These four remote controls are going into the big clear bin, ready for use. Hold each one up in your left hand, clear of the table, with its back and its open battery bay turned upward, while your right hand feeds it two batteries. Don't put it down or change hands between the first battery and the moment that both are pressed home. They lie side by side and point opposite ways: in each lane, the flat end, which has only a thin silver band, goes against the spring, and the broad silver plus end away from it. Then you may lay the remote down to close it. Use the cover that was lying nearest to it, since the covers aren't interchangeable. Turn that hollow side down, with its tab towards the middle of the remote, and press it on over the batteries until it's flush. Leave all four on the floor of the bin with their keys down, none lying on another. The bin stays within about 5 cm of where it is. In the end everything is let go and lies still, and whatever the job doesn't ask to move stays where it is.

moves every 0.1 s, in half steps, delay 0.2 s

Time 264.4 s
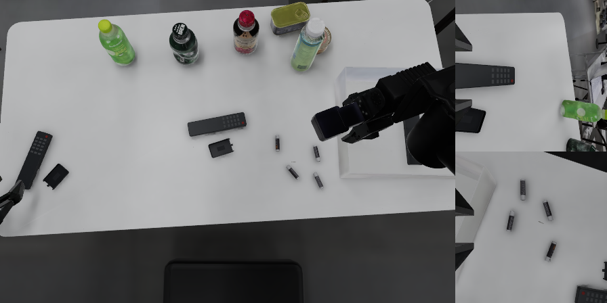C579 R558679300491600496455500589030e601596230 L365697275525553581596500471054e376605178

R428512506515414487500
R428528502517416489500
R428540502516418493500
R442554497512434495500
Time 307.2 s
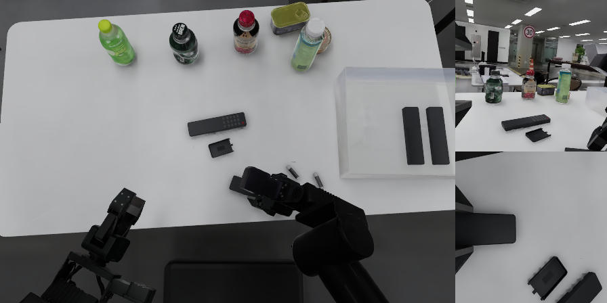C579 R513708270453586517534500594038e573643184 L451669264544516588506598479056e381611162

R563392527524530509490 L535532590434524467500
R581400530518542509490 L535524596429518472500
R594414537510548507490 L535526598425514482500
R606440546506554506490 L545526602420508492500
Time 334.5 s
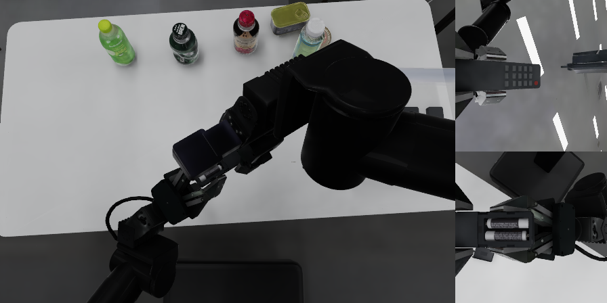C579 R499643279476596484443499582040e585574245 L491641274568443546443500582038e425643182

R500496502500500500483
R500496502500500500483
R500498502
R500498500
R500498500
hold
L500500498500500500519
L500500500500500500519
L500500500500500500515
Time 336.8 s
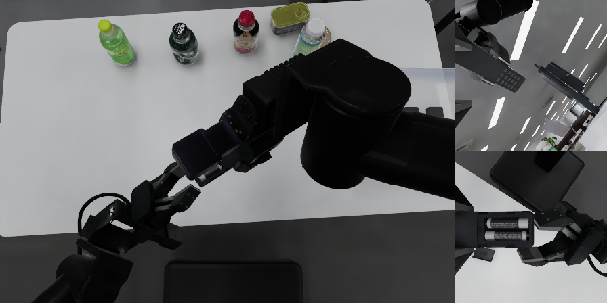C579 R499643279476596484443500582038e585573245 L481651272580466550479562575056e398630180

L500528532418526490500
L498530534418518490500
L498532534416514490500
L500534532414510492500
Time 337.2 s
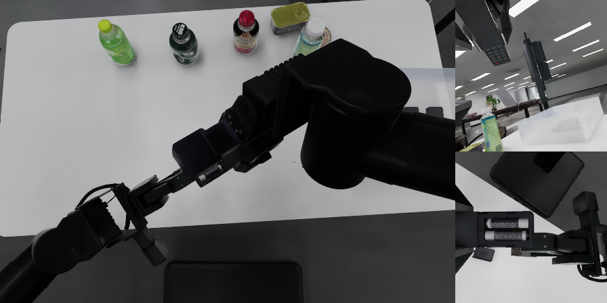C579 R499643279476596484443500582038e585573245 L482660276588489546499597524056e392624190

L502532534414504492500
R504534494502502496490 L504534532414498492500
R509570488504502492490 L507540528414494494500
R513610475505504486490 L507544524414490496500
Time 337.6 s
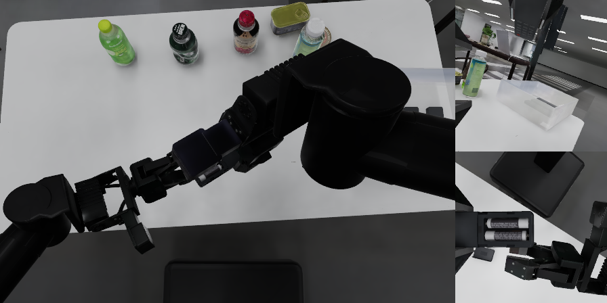C579 R499644280476596485443499583038e584574245 L482668282590513541506590458056e394623199

R512628469507504482490 L507548522414484500500
R512636465509504480490 L509550518416480500500e514512499
R512636465509504480490 L513548519418476500500e522514507
R512636463507504480490e458576494 L511546521432474500500
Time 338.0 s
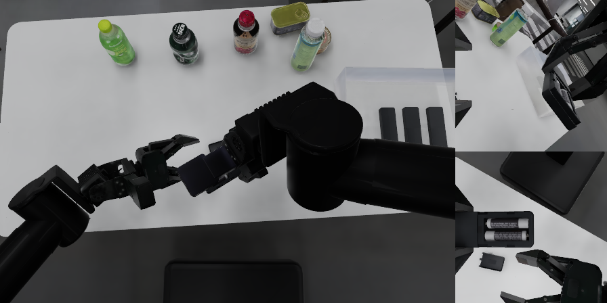C579 R502665277485599492447499585038e581581246 L481679287586538533515545412056e397625202

R512636465507504480490e454582490 L511538523446478501500
R506630466503502488490 L509548528472488501500
R503620474500500492490 L508556534
R505594484 L507540518
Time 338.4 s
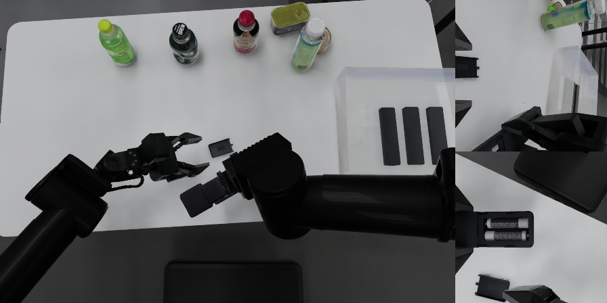C579 R504691273498600500450499587038e574594245 L482691291581553526530501405056e402627205

R501572486 L508510508
R498550492 L504496506
R498538494 L502498502
R496522494 L504498502
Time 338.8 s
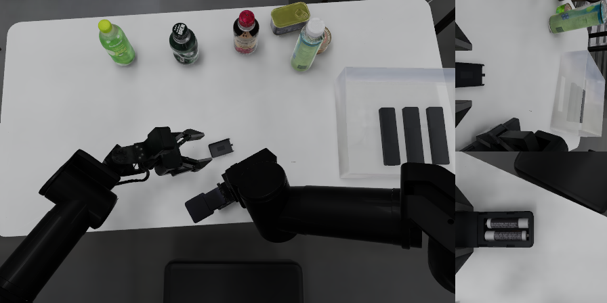C579 R505709271501600500451500587038e568604242 L483697294581553526531500405056e408629208

R496510494e500514492 L504498502
R496504496e502510494
R498504494
R500502496
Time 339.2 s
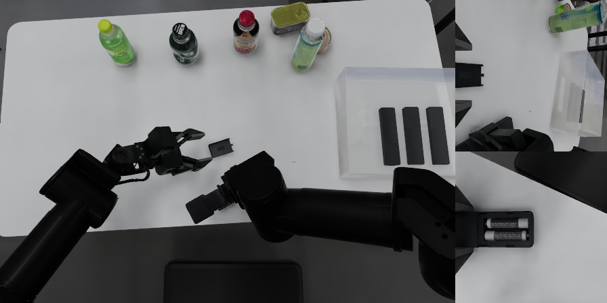C579 R505711271501600501450500587038e567606241 L483697294581553526531500405056e408629208

R500502496
hold
hold
hold
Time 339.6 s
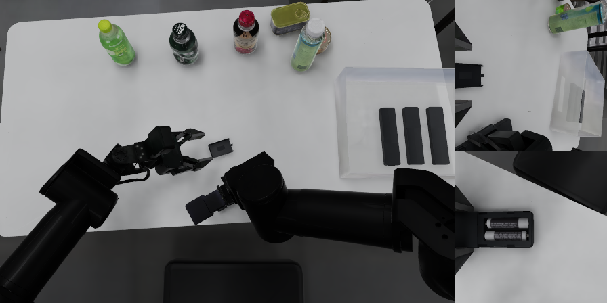C579 R505711270501600500450500587038e567607241 L483697294581553526531500405056e409629209

hold
L512526505
L522552507
R500500500500500500514 L526552503
R500500500500500500511 L522540505
R500494500500500500516 L516526507
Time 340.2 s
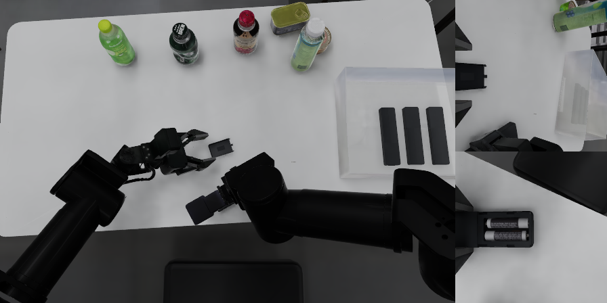C579 R505711270501600500450500587039e567607241 L486705295581553526531500405056e415631211

R500488500500500500510 L512520503
R500474504500500500506 L506508502500498500466
R500462504 L502502500500498500466
R498472504 L500500500500500500477
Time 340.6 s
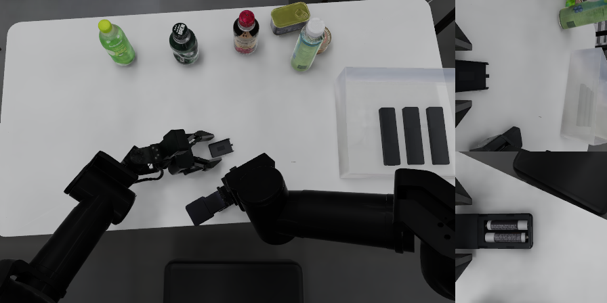C579 R505710269501600500450500587055e568606241 L488709296581553526531500405050e421632214

R498490504e506502498 L496504498500500500487
Re504506496 L498502500500500500487
L498502500500500500487
hold
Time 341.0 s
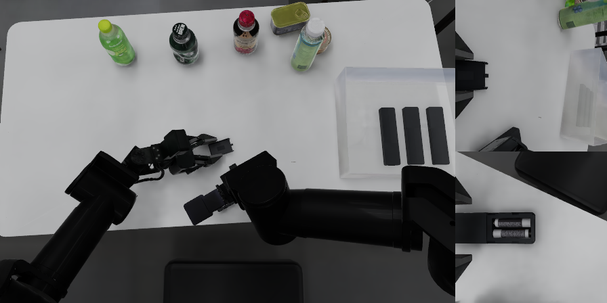C579 R505706270501600500450500587056e569605241 L489709296581553526531500405036e422632214

hold
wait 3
R501468520500500502500
R502440538498498504500
R501404556497496512500 L498470498504502500490
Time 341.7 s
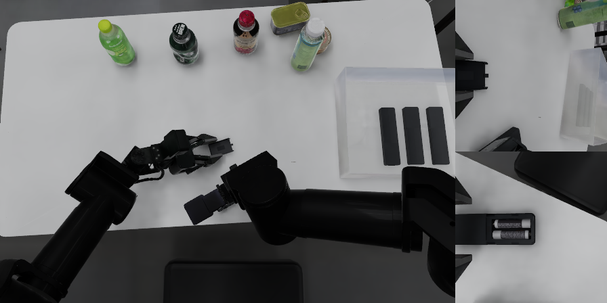C579 R505705270501600499450501587056e570604241 L489709296581552526531500405036e421632213

R501386556493496516500 L498440498508504500490
R503374550493496518500 L500430498534514500490
R500368538493494520500 L500438496556524501490
R495368522493492518500 L499448486570528504490
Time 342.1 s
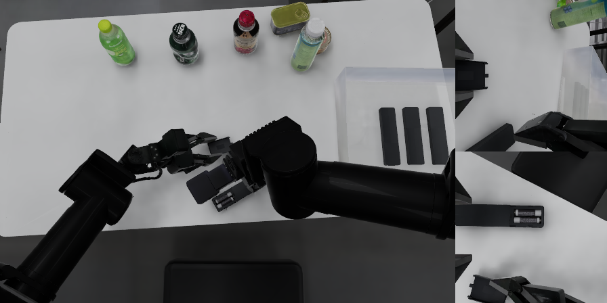C579 R505686278492599493447502585056e576595244 L489701296581551528528507404036e416631211

R487368513493494518500e534462496 L497446486580528504490
R461390488495496512500e508478502 L495450484582526508490
R438414469498498508500 L495448486584524510490
R426448454498496504500 L497446484586520510490
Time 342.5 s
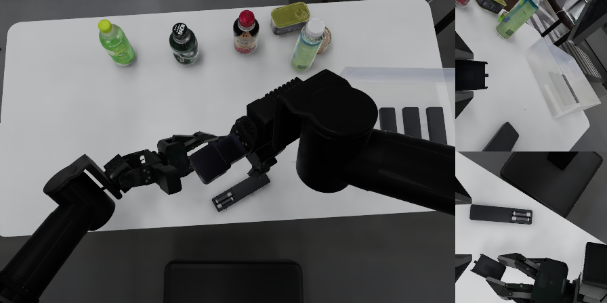C579 R504661281481597486444501583056e583585244 L489690294586537535508558419036e411629210

R434474459 L499446484588516511490
R461492474 L499448482587512513490
R484496491 L499450480587508515490
L501450474585504516490
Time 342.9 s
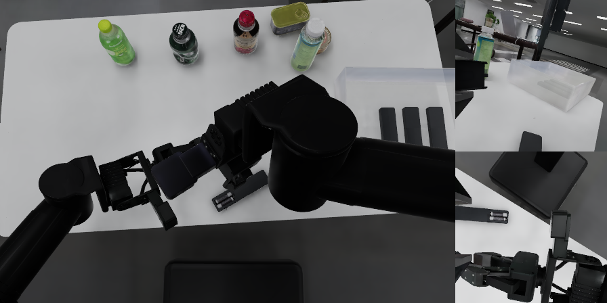C579 R492651274479597485443501582056e579584246 L488680291588520543492596472036e404626208

L502452470585500518490
L502456466583496518490e487516439
L502460462583494518490e499522440
L502462458581488520490
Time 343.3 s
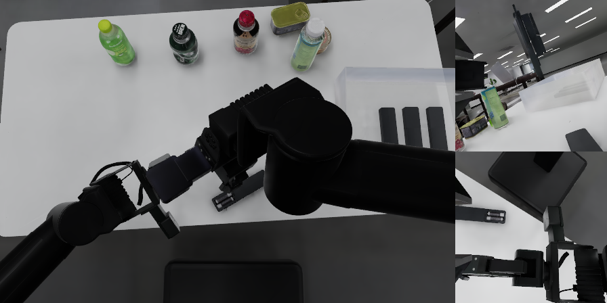C579 R491651273479597485443501582056e578584247 L487669287587500549475586545036e398627198

L504464454579486520490
L505470446577482522490
L503478442575478522490
L501486444561480517490
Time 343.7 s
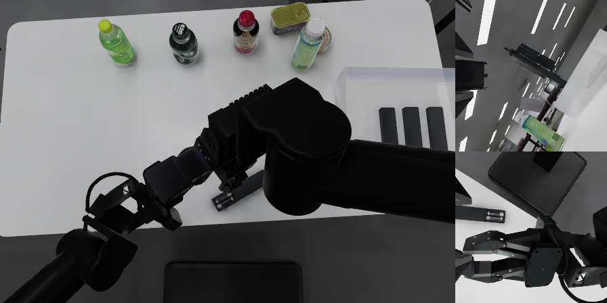C579 R491651273479597485443501582056e578584247 L487661281583484553458544580036e400630189

L499492452549480515490
L497496476526488507490
L498502496
L500498502
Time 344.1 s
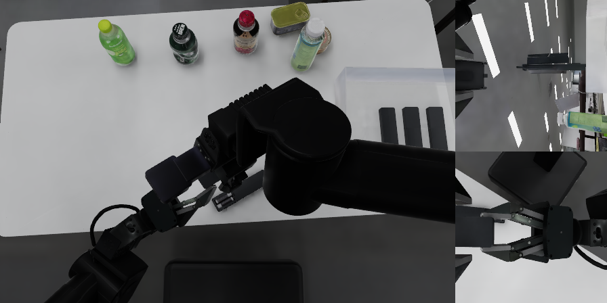C579 R491651273479597485443501582056e578584247 L487658271579472554444501583036e405635183

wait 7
R500512500
R498526500
R498532498500498500500
R498532496
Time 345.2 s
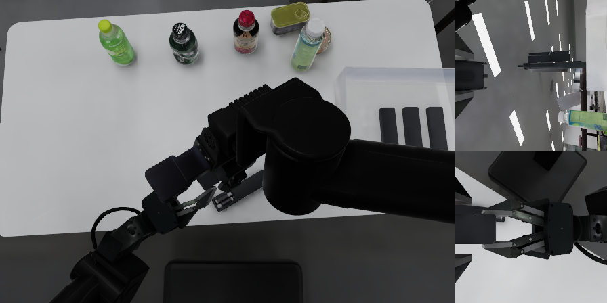C579 R490652274479597486443500582056e578584247 L487658270578471555443500582036e406635182

R500520498500500500464
R502510498500500500464
R502506498500500498476
R502504498500500498484
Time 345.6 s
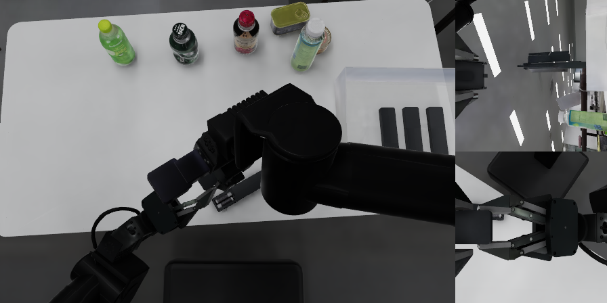C579 R490656274479597486443499582041e577586246 L487658271578471555443500582036e406635182

R502504498500500500484
R502504498500500500484
R502504500
R502504500
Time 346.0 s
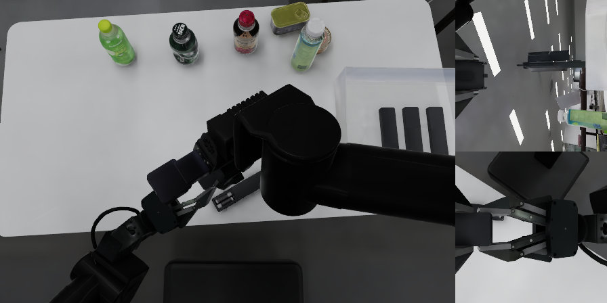C579 R490656273479597486443499582037e577586246 L487658271578471555443500582036e406635182

R502504500
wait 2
L500498500500500500521
L500498500500500500521
L498498500500500500515
L494504504
L494506504
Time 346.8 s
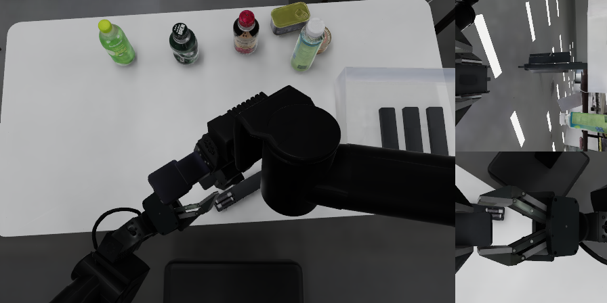C579 R490657273479597486443499582037e577586246 L487657270579470554443500582053e406635182

L496504504
L498502504
L477500489492500498500
L455498474484500493500
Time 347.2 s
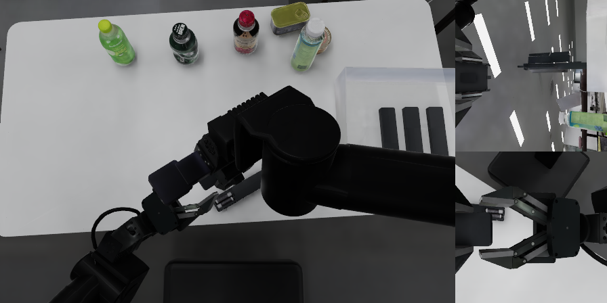C579 R490657273479597486443499582037e577586246 L487658270579471554443500582055e405635181

L450506465463498486500
L452510467443498477500
L454512468434496469500
L453514474430494464500
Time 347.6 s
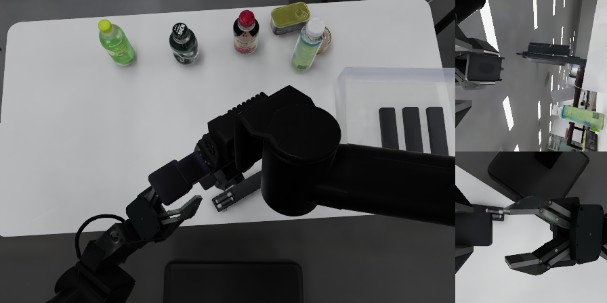C579 R490657273479597486443499582037e577586246 L478657268575476562442522578055e397629177

R506536492502502494490 L455518478430490458500
R513572485507504490490 L457518484432486456500
R516612469509504482490 L458518490436484453500
R520628463511506477490 L456518494438480451500
